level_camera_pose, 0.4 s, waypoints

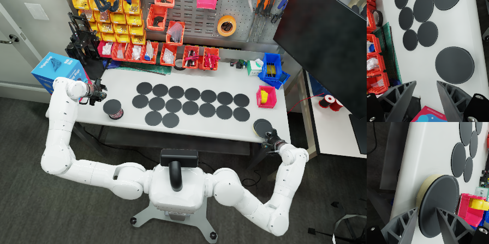R 527 1156 536, -10 71 70, -11 -71 70, 27. L -427 980 711, 19 85 50, -31 53 -79, 32. Camera 1202, 2 88 48, 100 -2 0
R632789384490571570489429570027 L393745428519585550469553421032

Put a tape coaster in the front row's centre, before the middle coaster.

R632778386490571570489429570014
